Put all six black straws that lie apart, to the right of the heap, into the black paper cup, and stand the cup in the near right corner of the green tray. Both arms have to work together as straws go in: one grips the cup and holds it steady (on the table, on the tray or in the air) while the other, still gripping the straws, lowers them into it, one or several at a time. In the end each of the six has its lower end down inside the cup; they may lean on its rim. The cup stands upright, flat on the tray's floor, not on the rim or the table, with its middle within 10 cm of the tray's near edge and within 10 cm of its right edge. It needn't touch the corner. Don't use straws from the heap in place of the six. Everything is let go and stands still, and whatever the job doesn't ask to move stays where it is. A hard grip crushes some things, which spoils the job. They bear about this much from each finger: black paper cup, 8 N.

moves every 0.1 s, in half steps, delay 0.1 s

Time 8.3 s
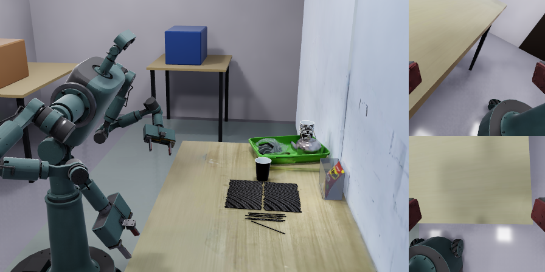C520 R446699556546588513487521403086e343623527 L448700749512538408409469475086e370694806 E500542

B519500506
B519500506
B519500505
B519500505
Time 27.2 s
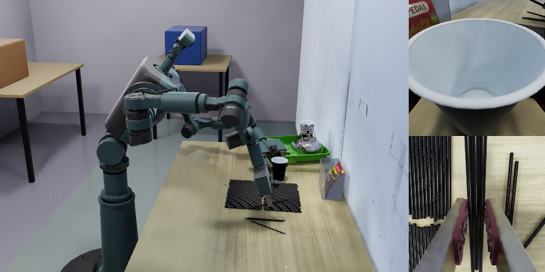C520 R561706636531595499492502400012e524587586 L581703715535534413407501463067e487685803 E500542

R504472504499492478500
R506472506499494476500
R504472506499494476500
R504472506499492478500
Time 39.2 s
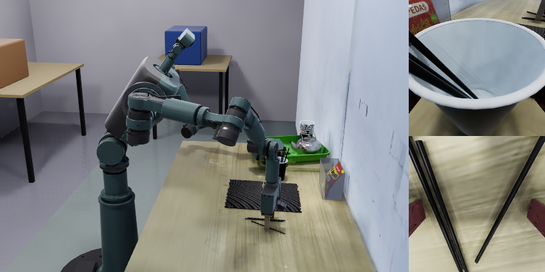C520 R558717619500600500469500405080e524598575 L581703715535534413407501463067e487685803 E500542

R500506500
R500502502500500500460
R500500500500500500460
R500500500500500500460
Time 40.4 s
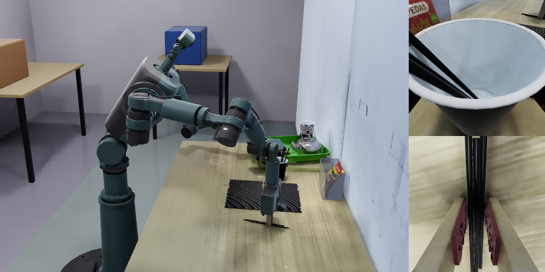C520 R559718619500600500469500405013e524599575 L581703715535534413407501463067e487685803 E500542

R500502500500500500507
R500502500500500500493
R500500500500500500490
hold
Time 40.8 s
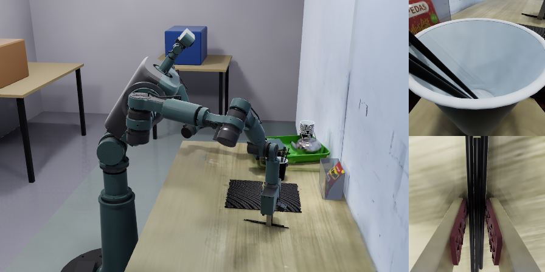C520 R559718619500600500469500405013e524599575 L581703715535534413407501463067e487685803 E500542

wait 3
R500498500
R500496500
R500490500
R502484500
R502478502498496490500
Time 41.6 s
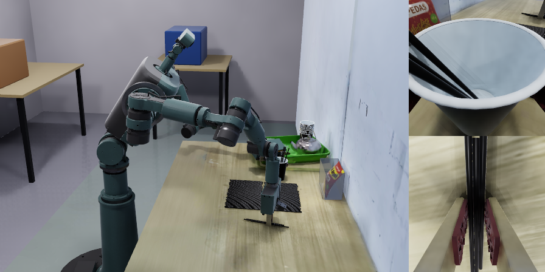C520 R559717619500600500469500405012e524598575 L581703715535534413407501463067e487685803 E500542

R504474504497494480500
R506472504495494478500
R504472504495494478500
R504472504495492478500
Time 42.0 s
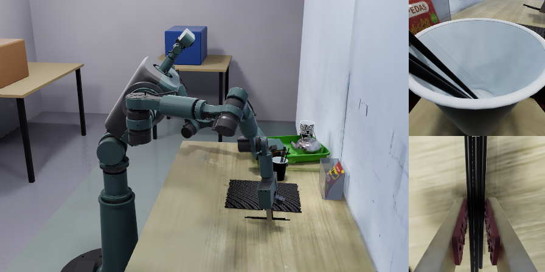C520 R559712619513599497471501404012e522590576 L581703715535534413407501463067e487685803 E500542

R504472506495492478500
R504474504493492478500
R506472504493492478500
R504472506495494478500
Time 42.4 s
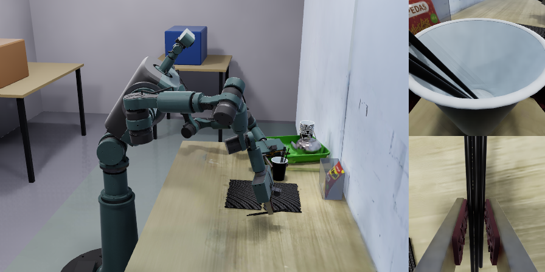C520 R560706621530595494476502403012e520584578 L581703715535534413407501463067e487685803 E500542

R504472506495494478500
R504472504495494478500
R504472504495492478500
R504472506495492478500
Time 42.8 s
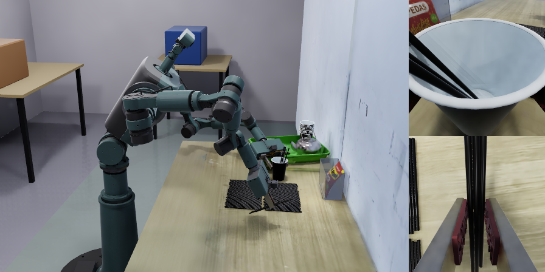C520 R561700622547588492481501402012e520583578 L581703715535534413407501463067e487685803 E500542

R504474506495494478500
R504474506495494478500
R502486502496498488500
R500496500
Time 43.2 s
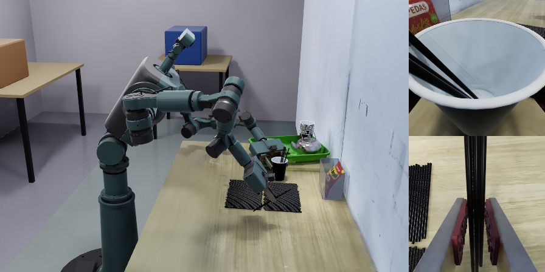C520 R562694623560579491485500401012e520583578 L581703715535534413407501463067e487685803 E500542

hold
hold
R506498508502496498500e500502500
R521494533504490494500e504506504
R540488561508484488500e510512512
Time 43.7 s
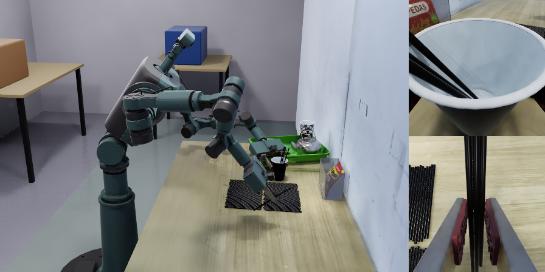C520 R564694624562578492487501401012e520584579 L581703715535534413407501463067e487685803 E500542

R553482592513476484500e513516520
R560474618515468480500e517522525
R560464636515462476500e519526529
R553460650515460474500e521530533
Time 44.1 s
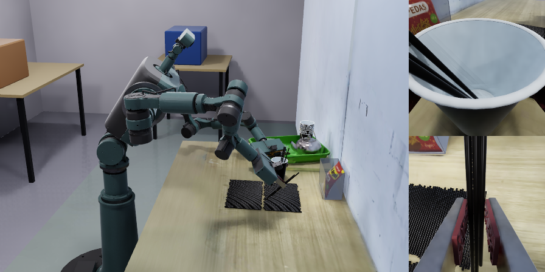C520 R576689646571569513508511401012e523588583 L581703715535534413407501463067e487685803 E500542

R545454658515458474500e521534535
R531450659515456472500e519536535
R521446655513456470500e517536537
R509450642509458472500e515536534
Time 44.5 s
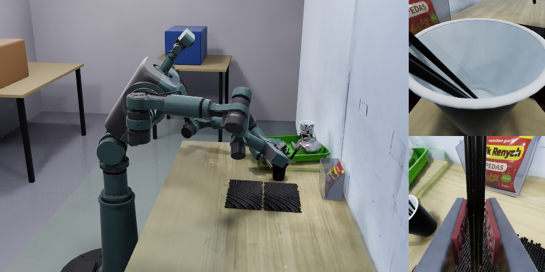C520 R585678680575550544542516411012e528595591 L581703715535535413407501463067e487685803 E500542

R502454628507460474500e513536532
R496458614505464474500e511534532
R493468596503470476500e509532530
R489476580501476480500e507530526
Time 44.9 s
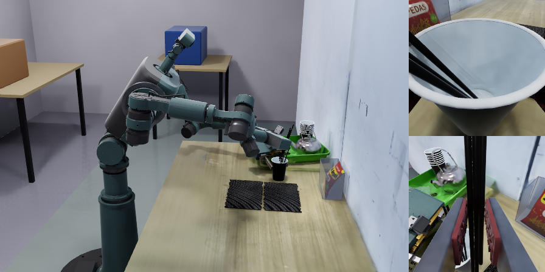C520 R585668707567533567568508428012e530603598 L581703715535534413407501463067e487685803 E500542

R492482560501482484500e505524520
R495488542500486488500e504516514
R499494522500492494500e502508508
R500498508e500502502
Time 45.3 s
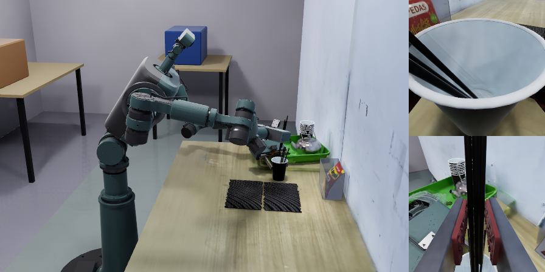C520 R584665718561526575578501437012e531607602 L581703715535534413407501463067e487685803 E500542

hold
hold
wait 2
R502528500e502522506
R506590500e504576514
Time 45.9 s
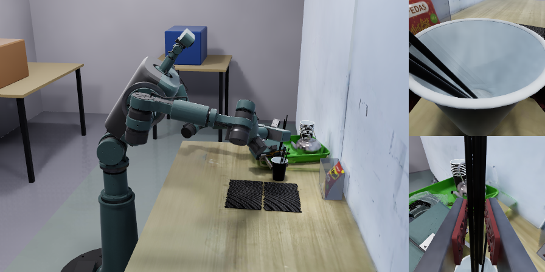C520 R584665719560525576578501438012e531610603 L581703715535534413407501463067e487685803 E500542

R500638500e497614518
R490620500e493596516
R492554502e496542508
R496510502
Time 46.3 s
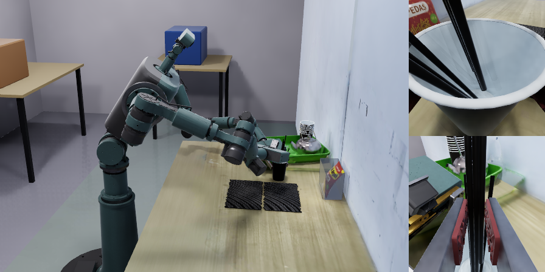C520 R584688719560526576578501438012e531626605 L581703715535535413407501463067e487685803 E500542

hold
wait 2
R500508500
R500520500
R500518500
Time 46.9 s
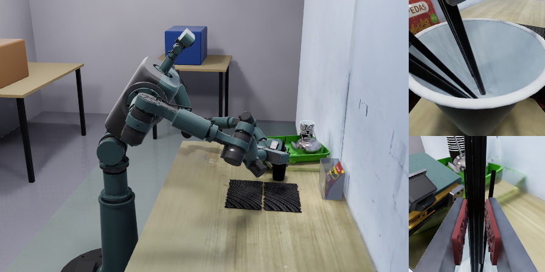C520 R584690719560526576578501438012e531628605 L581703715535535413407501463067e487685803 E500542

R500512500
R500504500500500500511
R500500500500500500511
hold
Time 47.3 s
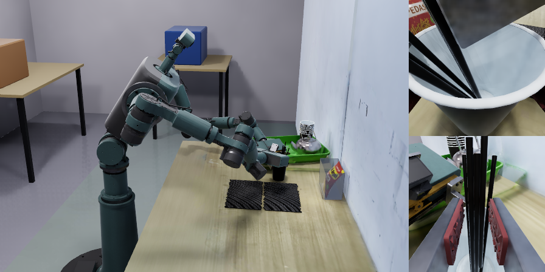C520 R584692719560526576578501438021e531629606 L581703715535535413407501463067e487685803 E500542

hold
hold
hold
R494494494
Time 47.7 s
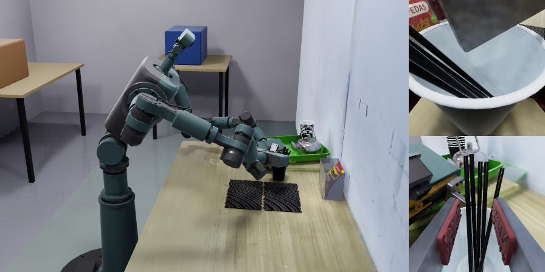C520 R584692719560526576578501438023e531629606 L581703715535535413407501463067e487685803 E500542

R488486488
R488480486500500500508
R490480486500502500508
R490480486
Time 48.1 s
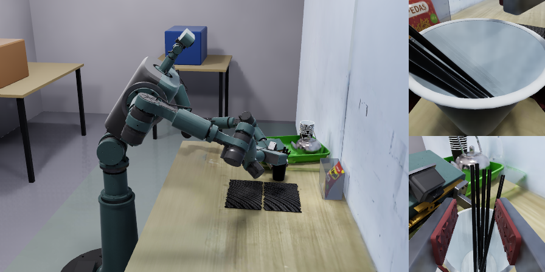C520 R581689717560526576578501438030e531627603 L581703715535535413407501463067e487685803 E500542

R488480488
R490480486500500500509
R490480486500500500509
R490478488
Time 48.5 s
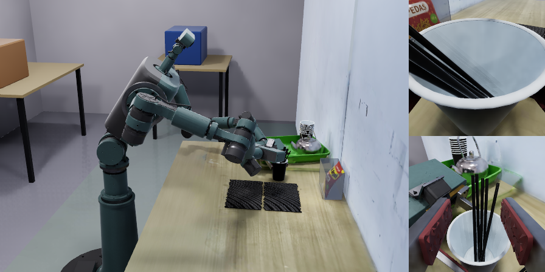C520 R579684714560526576578501438039e531623600 L581703715535535413407501463067e487685803 E500542

R492480488
R494488494
hold
hold
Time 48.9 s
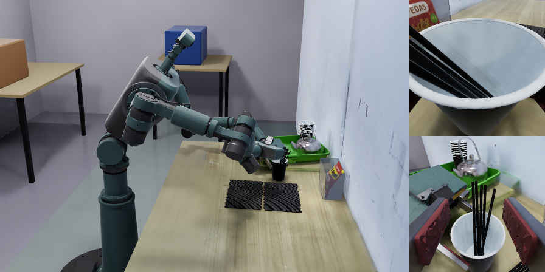C520 R577681712560526576578501438040e531619598 L581703715535535413407501463067e487685803 E500542

hold
R496490496 L500494500
R494478492 L500490500
R494480492 L500490500
R494484494 L500484504
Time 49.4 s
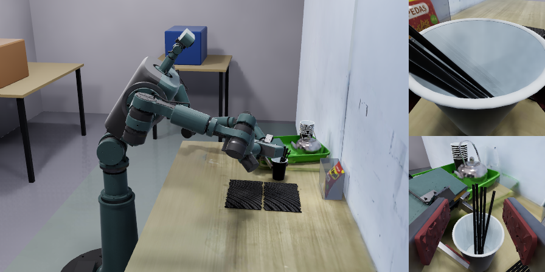C520 R576678711560526576578501438040e531617597 L581702715535534413407500463067e487685803 E500542

R494482494 L500478510
R494480492 L500476510
R498486494 L500482508
R496486494 L500482508
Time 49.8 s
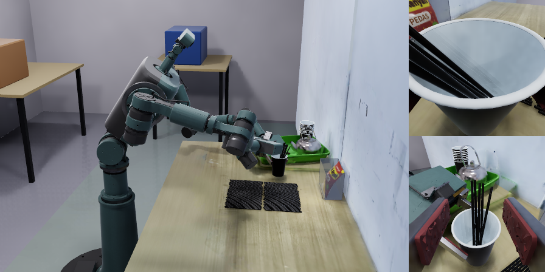C520 R575675710560526576578501438040e531614595 L581698716534534413407500463067e488685804 E500542

R494484492 L500476510
R494482494 L500474510
R496486496 L500484508
R496486494 L502484508
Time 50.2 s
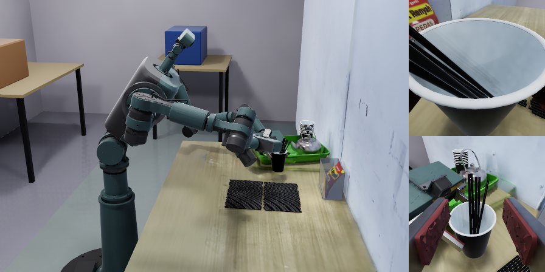C520 R574671708560526576578501438040e531611593 L580693718534534413407500463067e488685805 E500542

R496484492 L500476510
R494482494 L500474512
R496486496 L502484508
R496486494 L502482508
